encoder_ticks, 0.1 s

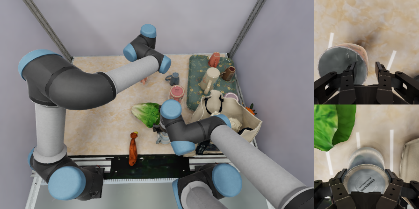R joints -163 -106 146 -131 -89 21, 229 -89 92, -1 2 -100, -7 -100 -2, 66. L joints -217 -53 81 -114 -87 -53, 636 9 91, -2 8 -100, 27 -96 -8, 34. Camera -7 -45 909, 44 0 -90, -2 -100 -1
191,847,3713,563,1039,2285,66,-420,1444,2968,750,1053,1448,34

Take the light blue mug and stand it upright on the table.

61,721,3674,727,1179,2132,26,-412,1403,2973,753,1028,1456,34
